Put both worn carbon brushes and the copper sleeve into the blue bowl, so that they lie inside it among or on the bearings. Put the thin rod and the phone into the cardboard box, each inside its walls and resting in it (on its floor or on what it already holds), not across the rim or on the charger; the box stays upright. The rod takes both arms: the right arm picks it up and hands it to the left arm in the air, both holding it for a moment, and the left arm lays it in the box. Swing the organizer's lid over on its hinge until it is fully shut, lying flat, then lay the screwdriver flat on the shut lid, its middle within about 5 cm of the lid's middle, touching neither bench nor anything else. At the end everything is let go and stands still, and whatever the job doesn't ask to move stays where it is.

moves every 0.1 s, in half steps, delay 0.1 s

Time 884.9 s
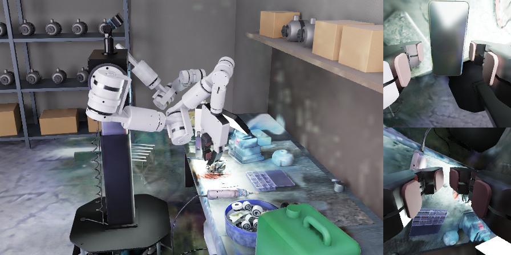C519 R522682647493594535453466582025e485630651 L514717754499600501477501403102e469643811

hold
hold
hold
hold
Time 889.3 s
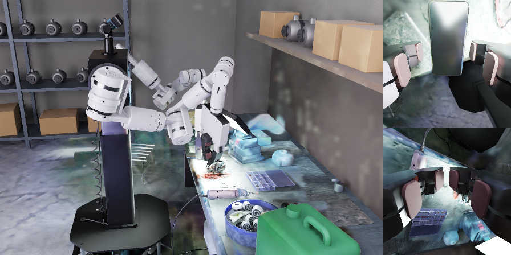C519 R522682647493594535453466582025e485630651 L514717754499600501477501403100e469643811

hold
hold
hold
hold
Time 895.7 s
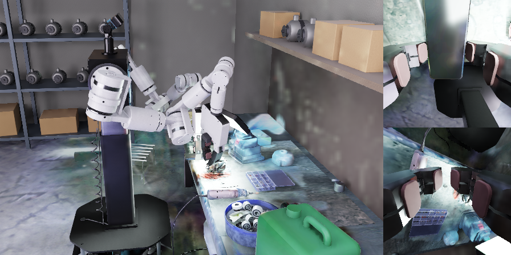C519 R522682647493594535453466582025e485630651 L508722754500600501510501400077e460656802

L494500501500492500500e499500510
L495500503500494500500
L494500499500494500500
L494502499500494500500
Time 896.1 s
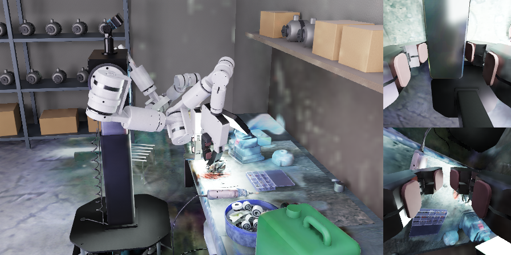C519 R522682647493594535453466582025e485630651 L507722753500600501515501401077e459657802

hold
L496500499500496500500
L494498501
L494500501500494500500
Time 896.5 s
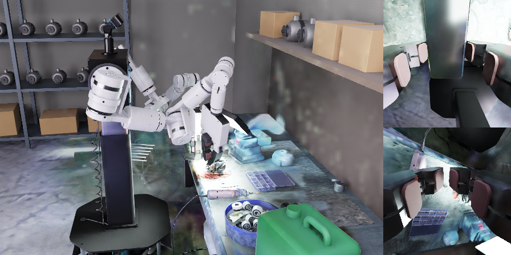C519 R522682647493594535453466582023e485630651 L506722754500600501518501402077e459657802

L494500499500494500500
L494500497500494500500e501498506
L494500499500494500500e501498506
L495500503500494500500
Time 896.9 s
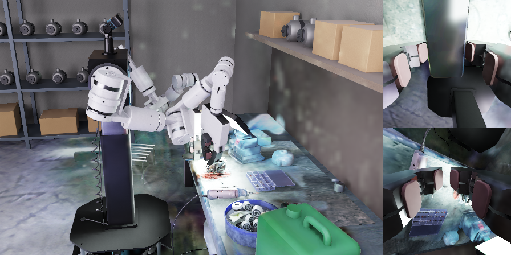C519 R522682647493594535453466582022e485630651 L505722753500600501523501403077e458658802

hold
hold
hold
hold
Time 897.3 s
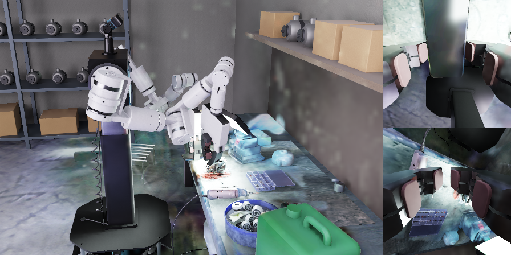C519 R522682647493594535453466582023e485630651 L505722753500600500524500403077e458658802

hold
hold
hold
hold
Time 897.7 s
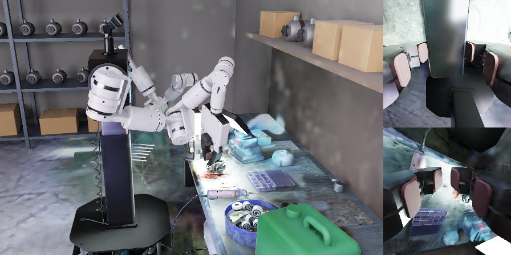C519 R522682647493594535453466582025e485630651 L505722753500600500524500403077e458658802

hold
hold
hold
hold
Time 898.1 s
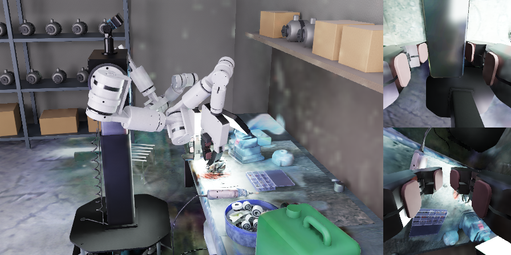C519 R522682647493594535453466582025e485630651 L505722753500600500524500403077e458658802

hold
hold
hold
hold
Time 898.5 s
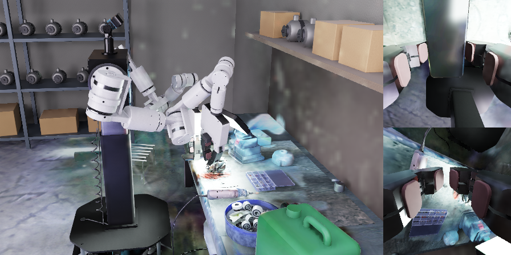C519 R522682647493594535453466582025e485630651 L505722753500600500524500403077e458658802

hold
hold
hold
hold
